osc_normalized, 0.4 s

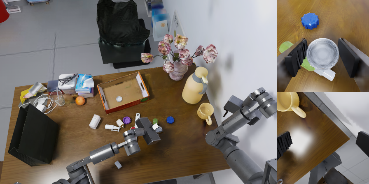R 420 -539 265, -3 0 -100, -69 -73 2, 96. L 467 -137 82, 28 -66 -70, -92 -40 1, 44. Camera 18 10 1381, 49 -2 -87, -8 -100 -2

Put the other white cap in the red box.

[0.000, 0.000, 0.000, 0.000, 0.000, 0.000, -1.00, 0.454, 0.475, 0.150, 0.028, 0.010, 0.297, 0.32]
